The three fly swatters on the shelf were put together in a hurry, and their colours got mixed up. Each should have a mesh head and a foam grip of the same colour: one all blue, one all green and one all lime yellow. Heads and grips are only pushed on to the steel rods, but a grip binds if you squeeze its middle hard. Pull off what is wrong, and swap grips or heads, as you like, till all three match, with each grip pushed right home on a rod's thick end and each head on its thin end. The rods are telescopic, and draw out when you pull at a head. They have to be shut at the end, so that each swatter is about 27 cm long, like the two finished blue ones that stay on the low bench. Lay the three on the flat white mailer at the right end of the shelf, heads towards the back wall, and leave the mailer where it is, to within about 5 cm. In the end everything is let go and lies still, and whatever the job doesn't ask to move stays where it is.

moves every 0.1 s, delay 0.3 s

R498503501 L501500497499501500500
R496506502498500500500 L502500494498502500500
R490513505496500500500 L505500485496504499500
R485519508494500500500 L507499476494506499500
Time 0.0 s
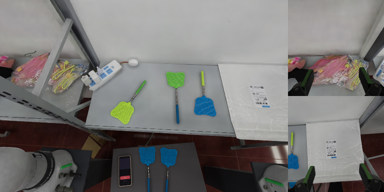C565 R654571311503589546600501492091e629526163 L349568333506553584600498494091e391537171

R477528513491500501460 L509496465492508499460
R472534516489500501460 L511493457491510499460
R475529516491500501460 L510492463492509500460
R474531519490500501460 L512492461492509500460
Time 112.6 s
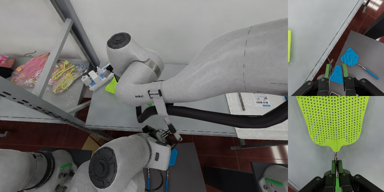C565 R479655324499600500562500579009e575544267 L515648268542587526552500415027e420548169

R504491497500573499492
R503491496499566499492
R512492493499548499492
R520494490499533499492
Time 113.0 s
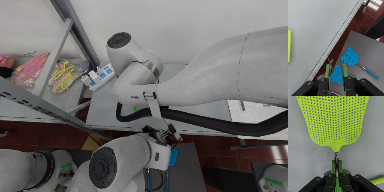C565 R480655325500600500599500512009e572543263 L515648268542587526552500415027e420548169

R535496485499524499492
R546496481499522500492
R554495477498521500492
R559493474498521500492
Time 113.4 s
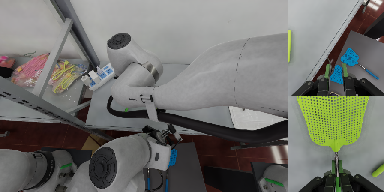C565 R481655325500600501594500467009e571542260 L515648268542587526552500415027e420548169

R561492472498521500492
R561492471498522500492
R549491474498517500492
R549491475499517500492
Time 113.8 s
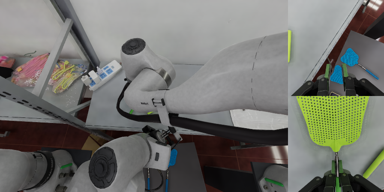C565 R492657322501600502587500450009e575535257 L515648268542587526552500415027e420548169

R549492475499518500492
R553494474499520501492
R545493477499517501492
R546493477498517501492
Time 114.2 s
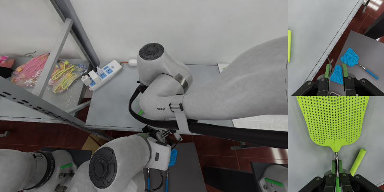C565 R505658317502600502578500438009e580526254 L515648268542587526552500415027e420548169

R547493476498518501492
R551493475499520501492
R548493476499519501492 L498499506
R543493477499517501492 L497499513
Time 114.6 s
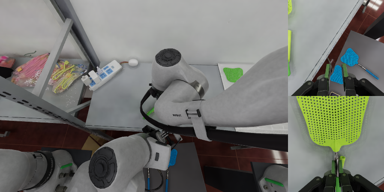C565 R517659313502600502568500427009e584521251 L515648268542587526552500415027e420548169

R530491481499512501492 L495498528
R518491485498509501492 L494497541
R510490489498506502492 L495496544
R506491491499505502492 L496495544
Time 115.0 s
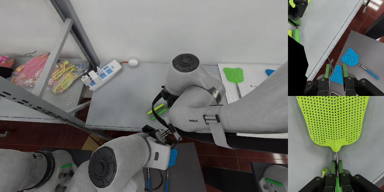C565 R529660310503600502557500418009e589516248 L514648269542587526552500415027e421549169

R505492492499504501492 L498495538
R505493492499504501492 L500495531
R504493493499504501492 L501495525
R504492493499504501492 L503495521
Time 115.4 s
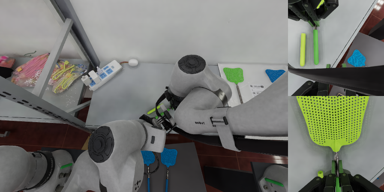C565 R531660308503600502555500416009e591515248 L511648281541587526553500415027e428550171

R505492494499504501492 L504496517
R505492494498504501492 L504496515
R505492494498504501492 L504496515
R505492494498504501492 L504496515
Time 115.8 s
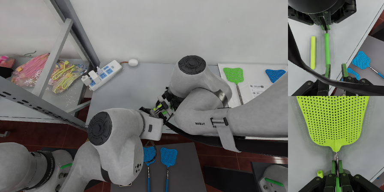C565 R531660308503600502555500416009e591515247 L510647287541587526553500415027e433550174

R505492493498504501492 L504496515
R505492493498504501492 L504496514
R505493494499503501492 L504497511
R504494494 L505497509
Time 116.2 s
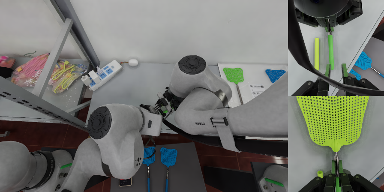C565 R531660308503600502555500416009e591515247 L510647290541587526553500415027e435550175

R503495494 L505497506
R503495494 L505497505
R503495495 L505497505
R503496495 L504497505
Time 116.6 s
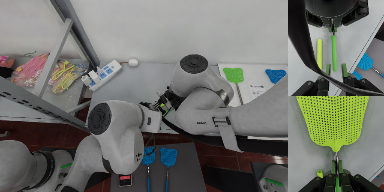C565 R531659308502600502554500416009e592514247 L510647292541587526553500415027e437550176

R502496496 L504497505
R502497497 L504497505
R502497497 L503498505
R502497497 L503498504
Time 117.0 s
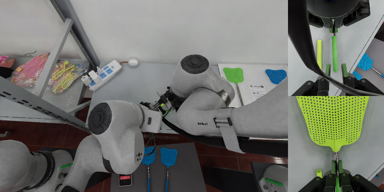C565 R532658307502600502553500415009e592514247 L510647292542587526552500415027e437550176

R502497497 L503498504
R502497497 L503498504
R501497497 L503498504
R501497498 L503498504
R501498498 L502498504
R501499499 L502499503
L501499501
hold
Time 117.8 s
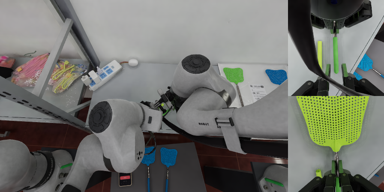C565 R532658307502600502552500415009e592513246 L510646293542587526552500415027e438550176

hold
hold
hold
L500504499
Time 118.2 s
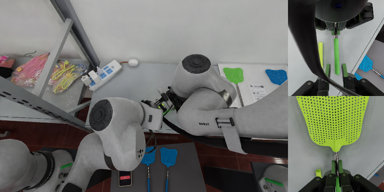C565 R532658306502600501552500415009e593513246 L511646294542587526552500415027e439550177

L501508499
L501515499
L501521500
L501524501
L500520502
L500517502
L500515502
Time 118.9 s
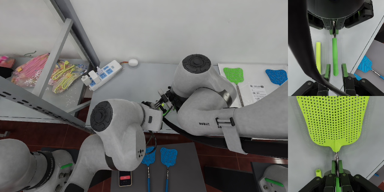C565 R532658306501600501552500414009e593513246 L511649293543587525552499414027e440551177

L500515501
L500515501
L500514501
L499512501
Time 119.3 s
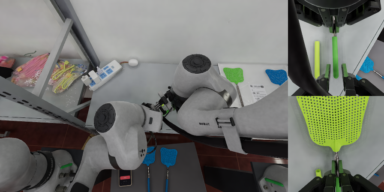C565 R532658306501600501552500414009e593513246 L512653293543587525552499414027e442554177

L499511500
L499508500
L499507500
L499506500
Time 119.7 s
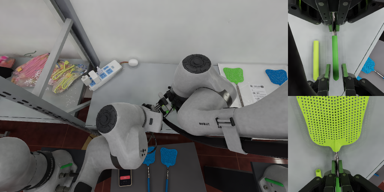C565 R532658306501600501552500414009e593513246 L512655293543587525552499414027e443556177

L499506500
L499506500
L499505500
L499504500
L499502500
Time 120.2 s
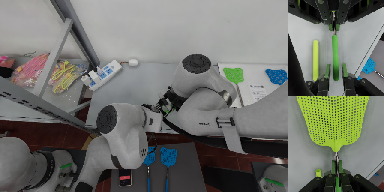C565 R532658306501600501552500414009e593513246 L512656293543587525552499414027e443556177

hold
hold
L500501500501500500473
L500501500501500500473
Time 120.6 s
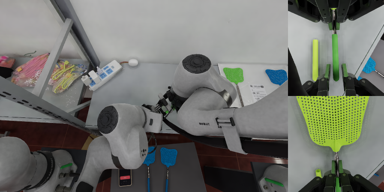C565 R532658306502600501552500414009e593513246 L512657293542587525552499414027e444557177

L500501500501500500477
L499500500501500500487
L499500500501500500488
L499500500501500500488
